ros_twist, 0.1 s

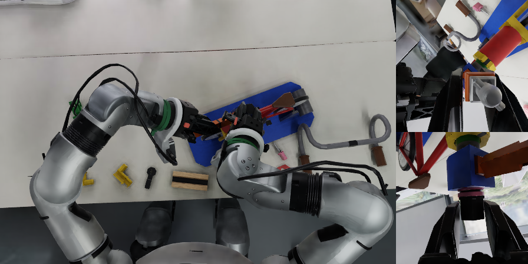R 316 -94 235, 74 -18 -65, 37 91 18, 20. L 282 -26 219, -7 -79 -61, 57 47 -67, 13. Camera 176 -7 862, 15 2 -99, 3 -100 -1

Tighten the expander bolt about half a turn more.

right_twist: {linear: {x: -0.005, y: -0.004, z: -0.012}, angular: {x: -0.03, y: 0.01, z: -0.01}}
right_gripper: {position: 0.033}
left_twist: {linear: {x: 0.000, y: 0.000, z: 0.000}, angular: {x: 0.00, y: 0.00, z: 0.00}}
left_gripper: {position: 0.000}
